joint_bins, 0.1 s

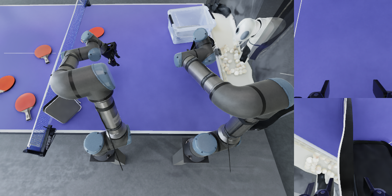R joints -74 -98 -105 -50 58 -121, 634 -403 258, 38 -43 -82, 74 67 0, 50. L joints -71 -109 -98 -65 61 111, 634 241 162, 12 -47 -87, -99 0 -13, 70. Camera -169 -3 1094, 46 2 -89, 1 -100 -1

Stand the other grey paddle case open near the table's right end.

129 130 129 125 128 129 143 128 128 128 128 128 128 204
